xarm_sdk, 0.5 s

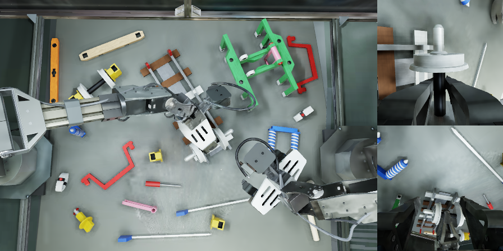R -21 -169 108, 25 32 -91, -76 65 2, 67. L 44 -63 65, -37 -51 -78, -67 -44 60, 10. Camera -4 0 845, 13 -1 -99, 1 -100 1
right.set_servo_cartesian([-21.0, -168.7, 108.4, 178.7, 24.2, -131.3])
right.set_gripper_position(850)
left.set_servo_cartesian([43.6, -62.7, 65.2, 142.2, -10.4, -49.0])
left.set_gripper_position(128)

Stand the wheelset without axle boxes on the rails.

right.set_servo_cartesian([-21.0, -169.0, 108.1, 178.7, 24.2, -131.2])
left.set_servo_cartesian([40.6, -75.9, 62.0, 139.7, -11.2, -48.6])
left.set_gripper_position(0)
